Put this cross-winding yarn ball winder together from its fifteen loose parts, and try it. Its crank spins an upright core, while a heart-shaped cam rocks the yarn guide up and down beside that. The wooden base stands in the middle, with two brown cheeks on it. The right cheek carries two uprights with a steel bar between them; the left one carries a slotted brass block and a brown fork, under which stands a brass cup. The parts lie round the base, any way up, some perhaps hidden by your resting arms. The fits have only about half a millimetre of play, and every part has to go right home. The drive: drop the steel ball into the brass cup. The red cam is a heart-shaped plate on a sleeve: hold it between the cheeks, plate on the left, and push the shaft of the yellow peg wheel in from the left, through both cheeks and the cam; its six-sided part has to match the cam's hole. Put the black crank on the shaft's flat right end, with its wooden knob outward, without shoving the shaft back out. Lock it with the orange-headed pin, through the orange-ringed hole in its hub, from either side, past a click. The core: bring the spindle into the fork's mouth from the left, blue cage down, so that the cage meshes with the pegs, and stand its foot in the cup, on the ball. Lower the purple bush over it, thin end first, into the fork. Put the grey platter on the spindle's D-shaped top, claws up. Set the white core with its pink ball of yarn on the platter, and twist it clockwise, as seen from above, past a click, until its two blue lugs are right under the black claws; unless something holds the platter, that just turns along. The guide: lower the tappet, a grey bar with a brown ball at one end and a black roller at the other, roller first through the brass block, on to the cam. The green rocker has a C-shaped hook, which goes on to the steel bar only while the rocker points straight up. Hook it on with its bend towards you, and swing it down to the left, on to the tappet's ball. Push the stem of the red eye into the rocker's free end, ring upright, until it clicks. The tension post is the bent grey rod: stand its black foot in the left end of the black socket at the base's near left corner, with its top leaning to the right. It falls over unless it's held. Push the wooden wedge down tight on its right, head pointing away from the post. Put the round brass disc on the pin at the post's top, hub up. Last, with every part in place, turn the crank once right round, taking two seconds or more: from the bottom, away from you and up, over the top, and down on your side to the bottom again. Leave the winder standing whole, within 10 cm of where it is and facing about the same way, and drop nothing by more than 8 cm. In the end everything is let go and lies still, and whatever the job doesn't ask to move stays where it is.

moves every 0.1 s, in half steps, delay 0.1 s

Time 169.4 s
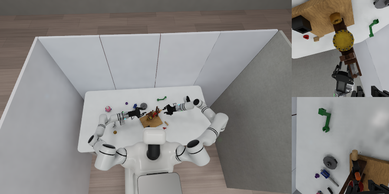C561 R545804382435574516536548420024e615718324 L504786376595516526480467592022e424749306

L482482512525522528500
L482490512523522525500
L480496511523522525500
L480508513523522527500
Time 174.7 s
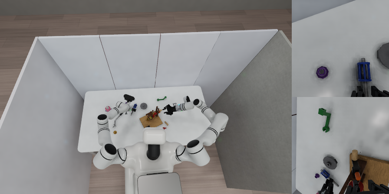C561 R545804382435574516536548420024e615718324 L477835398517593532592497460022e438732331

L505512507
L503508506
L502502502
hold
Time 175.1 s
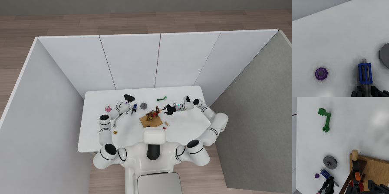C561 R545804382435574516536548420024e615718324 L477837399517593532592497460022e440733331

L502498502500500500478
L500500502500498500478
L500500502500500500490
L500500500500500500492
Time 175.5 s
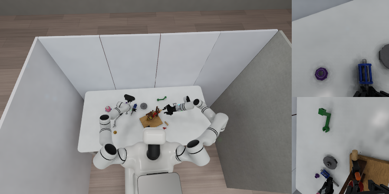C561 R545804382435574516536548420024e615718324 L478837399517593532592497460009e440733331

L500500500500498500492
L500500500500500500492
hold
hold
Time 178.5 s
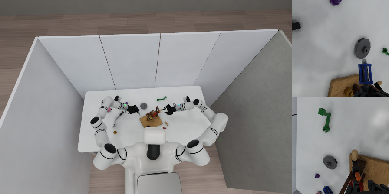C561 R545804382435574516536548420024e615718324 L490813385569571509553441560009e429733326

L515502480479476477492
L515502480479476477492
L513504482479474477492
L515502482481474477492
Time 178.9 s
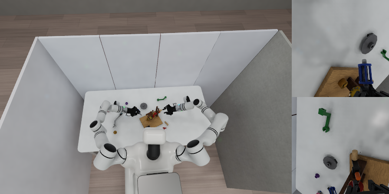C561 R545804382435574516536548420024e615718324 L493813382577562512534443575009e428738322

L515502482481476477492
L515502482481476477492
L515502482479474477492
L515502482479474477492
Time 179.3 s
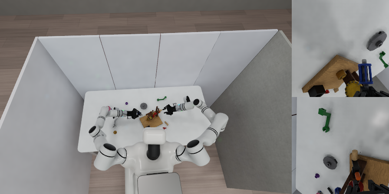C561 R545804382435574516536548420024e615718324 L495813378584551519510452587009e426744315

L515500482479476477492
L514500484481476477492
L516500484481474477492e509536447
L517502482479474477492e512536443
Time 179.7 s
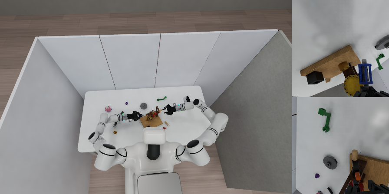C561 R545804382435574516536548420024e615718324 L498813375587541528487466593009e426750306

L517500482481474475492
L514500486483476478492
L510500489488484486492
L507498493489486488492
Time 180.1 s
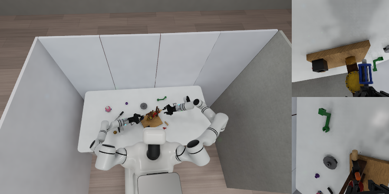C561 R545804382435574516536548420024e615718324 L500814372587532538467482593009e428756296

L509498491488484484492
L510500487488484484492
L510500489488484486492
L509498491488486486492
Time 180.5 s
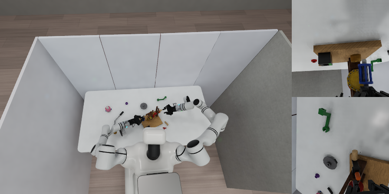C561 R545804382435574516536548420024e615718324 L502814370585527545455494589009e430758290

L507498493493492491492
hold
hold
hold
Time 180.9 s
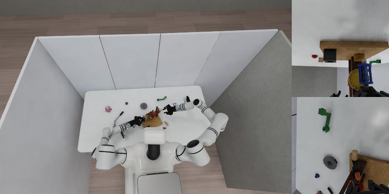C561 R545804382435574516536548420024e615718324 L502814369584525548451500587009e431759287

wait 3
L517502508
L532502516500502502492
L532500514
L520500513
L517502510
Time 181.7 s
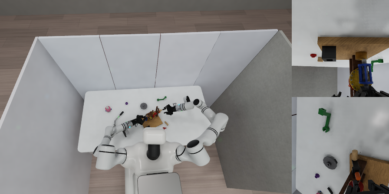C561 R545804382435574516536548420024e615718324 L508814372584525547451500587009e434760289

L517502510
L517500508
L515500508
L509502505
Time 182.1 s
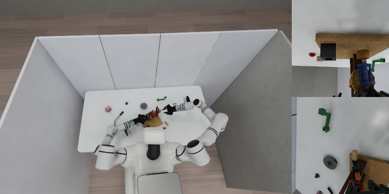C561 R545804382435574516536548420024e615718324 L511814374584525547451500587009e435760291

L504508503
L500512500e496496512
L500512500e494496511
L498516500499502504492
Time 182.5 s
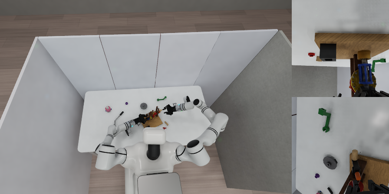C561 R545804382435574516536548420024e615718324 L512815374584525547451500587009e436760293

L500512502497500504492
L502510500497500504492
L500504500
hold
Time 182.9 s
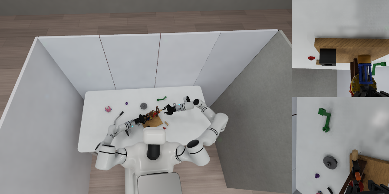C561 R545804382435574516536548420024e615718324 L512817374584527547451500587009e436760294

hold
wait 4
L500502500500500502514
L500502500500500502508
L498500500500500500505
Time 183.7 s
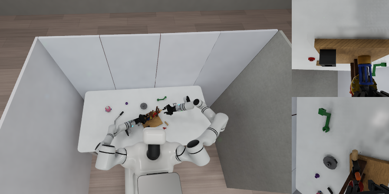C561 R545804382435574516536548420024e615718324 L512817374584528547451500587015e435759294

hold
hold
hold
hold
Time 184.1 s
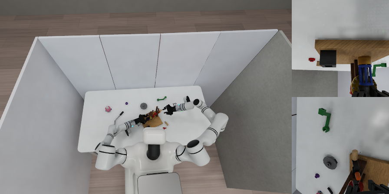C561 R545804382435574516536548420024e615718324 L512817374584528547451500587017e435759293

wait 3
L489494494
L478490487
L468492480
L466492479
L455486488496496499500
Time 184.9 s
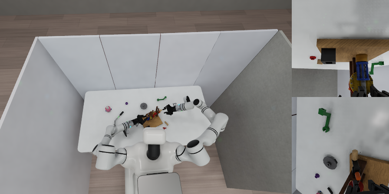C561 R545804382435574516536548420024e615718324 L507815372584528547451500587017e431759290

L446482497494494499500
L454484528490488501520
L468486554484484500520
L485484548490490501513
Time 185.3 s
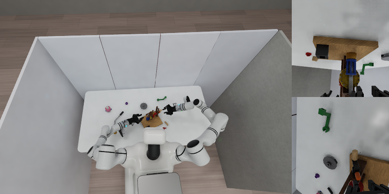C561 R545804382435574516536548420024e615718324 L497811377580531551444509582035e424755289

L485486550490490503500
L480486560486486502500
L479482568488484502500
L489490539494492503500
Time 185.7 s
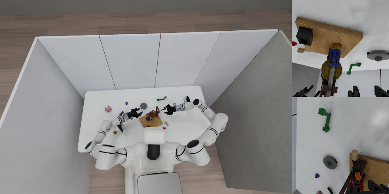C561 R545804382435574516536548420024e615718324 L494809387575536555437516576037e421752294

L487490539492492503500
L477492553486484502500
L473486565487484504500
L468492560487482508500
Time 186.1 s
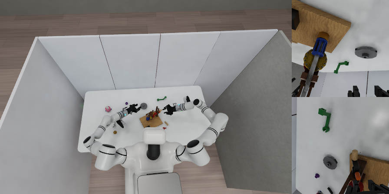C561 R545804382435574516536548420024e615718324 L490807397569542559429522567037e419747302

L457500563487480510500
L465498548492484511500
L458508539492482515500
L449518535489478519500
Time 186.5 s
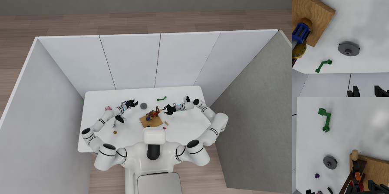C561 R545804382435574516536548420024e615718324 L481808407556553564418524551037e416736313

L460508529496486514500
L459512521500488518500
L446532511493482521500
L460518511500490518500
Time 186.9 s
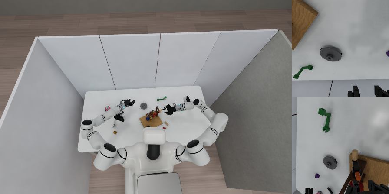C561 R545804382435574516536548420024e615718324 L472813411542562567410518540037e417727321

L468510512500490516500
L467522502496488514500e533466537
L475514507500492514500
L477512505500494512500
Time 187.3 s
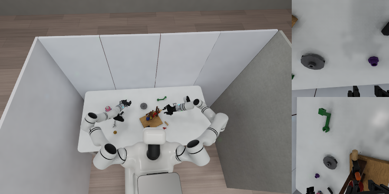C561 R545804382435574516536548420024e615718324 L464817412529567569405509531037e422718329

L490510503499496508500
L492510501499496506500
L492508501499498506500
L490508501499498506500
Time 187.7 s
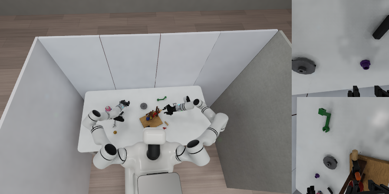C561 R545804382435574516536548420024e615718324 L460819412522569569404503527037e426716333

L490508503499496506500
L492508503499496506500
L492506503501498504500
L496504503
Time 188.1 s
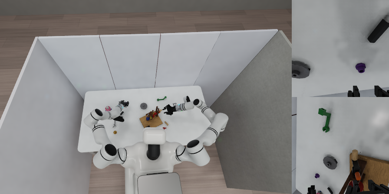C561 R545804382435574516536548420024e615718324 L458821413517570569403500524037e429715334

L498504500e515494508
Le517492510
L504498503
hold
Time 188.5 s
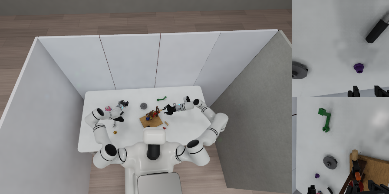C561 R545804382435574516536548420024e615718324 L457821413517570569403500524037e430715335

hold
hold
hold
hold
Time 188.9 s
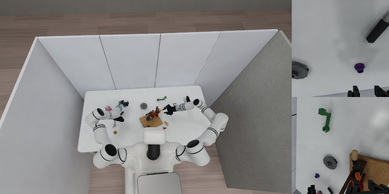C561 R545804382435574516536548420024e615718324 L458821413517570569403500524037e430715335

hold
hold
L501522496
L499544492
L499536490
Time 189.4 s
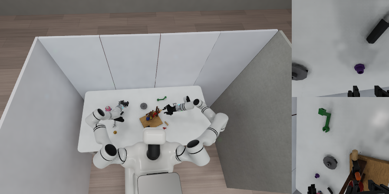C561 R545804382435574516536548420024e615718324 L458823413517570570403499525037e431717334

L500528502
L502526516
L502530512
L503522506
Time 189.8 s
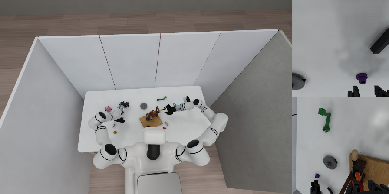C561 R545804382435574516536548420024e615718324 L458830414517570569403499525037e433725332

L501516508
L501514510
L501512508
L501512506
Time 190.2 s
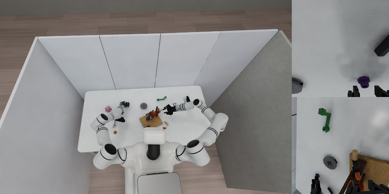C561 R545804382435574516536548420024e615718324 L459833416517570570403499524037e435730331

L501512508
L501512508
L501510504
L500506500
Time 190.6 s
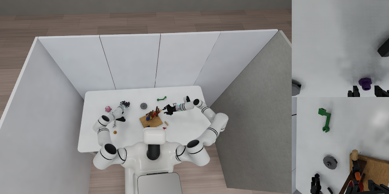C561 R545804382435574516536548420024e615718324 L459834418517570570403499525037e436733330

hold
L498502500500498500463
L498502500500498500463
L502500502500500500477
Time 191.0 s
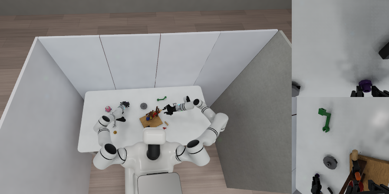C561 R545804382435574516536548420024e615718324 L459835418517570569403500524020e437734330

L500500502500500500484
L500500498500498500484
L498502498500498500484
hold
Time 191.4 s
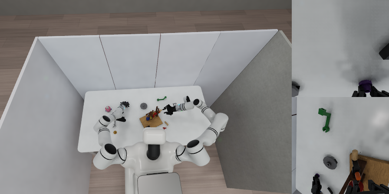C561 R545804382435574516536548420024e615718324 L459835418516570570403499523017e437733330

hold
hold
hold
hold
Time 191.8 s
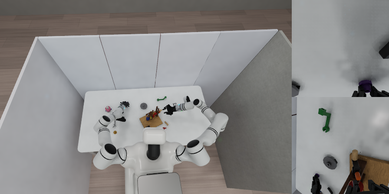C561 R545804382435574516536548420024e615718324 L459835418516570570403499523017e437733330

hold
R494476497508496501512 L500490500
R489452494516492502512 L500480500
R481424493526488503507 L497458504
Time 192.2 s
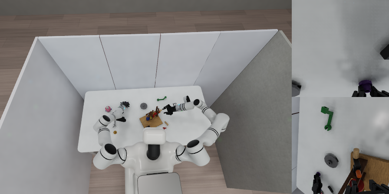C561 R544801381434573517538551423032e617716322 L459834417516570569403500523017e437731331

R477408491532484504500 L497444504
R476410487536482505500 L506432499497500492490
R478420487536484505500 L513426492492496483490
R476436487534484505500 L518426486487492474490
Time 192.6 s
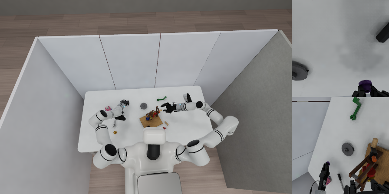C561 R540784379430566526543568441035e624710315 L461824416519571568403505522017e433719334

R475446489534484505500e517518462 L525430481486494468490
R476464487532484504500e511536461 L523434479486492466490
R472472486533484507500 L515440476486490468490
R472484486533484507500 L520444474486492468490
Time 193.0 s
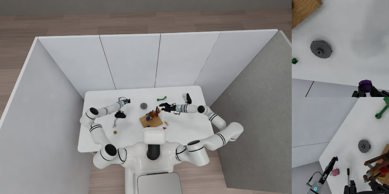C561 R534774377424556533548582470035e627715306 L467809411534571561406532514017e422708332

R473492488531486506500 L520448474484492468490
R473496488531486506500 L520456474484490466490
R473496488531484506500 L521460477486490466490
R475496489531484508500 L520468472484490468490
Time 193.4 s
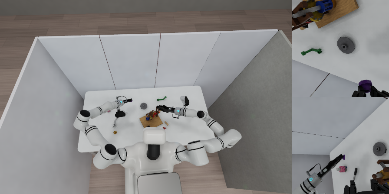C561 R529773374418545535548588498035e625726300 L473799406548568556417556503017e414707326

R477498491531486508500e470570466 L522470475484492468490
R477500489529488506500 L524472475486492466490e470532466
R477498489529486506500 L520474474484490466490e473538462
R477498491531484506500 L522480471484492468490
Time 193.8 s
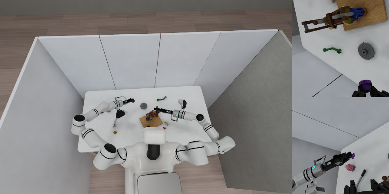C561 R524773371412533535543587526035e619738294 L479793401560560553434574491017e409711320

R477498491531486506500 L526478473484492468490
R477498489529486508500 L526476473484492466490
R479498489527486508500 L526474473484492466490
R483500494522490505500 L524478473484492466490
